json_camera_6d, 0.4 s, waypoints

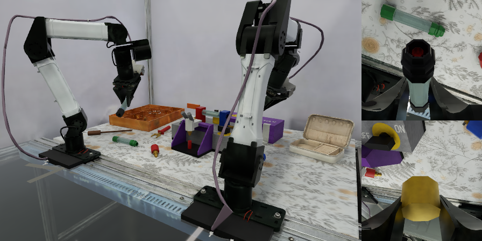R 244 -37 811, -28 84 47, 58 54 -61, 35. L -207 -70 934, 3 80 60, 97 12 -20, 21. Camera 350, -1 -97 -26
{"right": {"position": [0.244, -0.037, 0.811], "rotation": [0.768, -0.103, 0.632, 0.577, 0.540, -0.613], "gripper": 0.035}, "left": {"position": [-0.207, -0.070, 0.934], "rotation": [0.230, -0.587, 0.776, 0.973, 0.116, -0.200], "gripper": 0.021}}

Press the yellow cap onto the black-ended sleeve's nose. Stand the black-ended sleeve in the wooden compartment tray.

{"right": {"position": [0.160, -0.080, 0.820], "rotation": [0.740, -0.009, 0.673, 0.445, 0.757, -0.479], "gripper": 0.000}, "left": {"position": [-0.196, -0.100, 0.928], "rotation": [0.419, -0.691, 0.589, 0.903, 0.245, -0.354], "gripper": 0.000}}
